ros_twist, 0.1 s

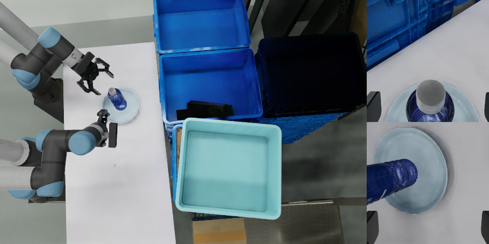R 396 -48 213, 7 45 -89, -16 -88 -45, 85. L 399 120 239, 56 -43 -71, -61 -79 0, 85. Camera 692 -389 1435, 2 26 -97, 100 -8 0

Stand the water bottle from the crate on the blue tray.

right_twist: {linear: {x: 0.000, y: 0.000, z: 0.000}, angular: {x: 0.00, y: 0.00, z: 0.00}}
right_gripper: {position: 0.085}
left_twist: {linear: {x: -0.004, y: 0.000, z: 0.015}, angular: {x: 0.00, y: 0.00, z: 0.00}}
left_gripper: {position: 0.085}
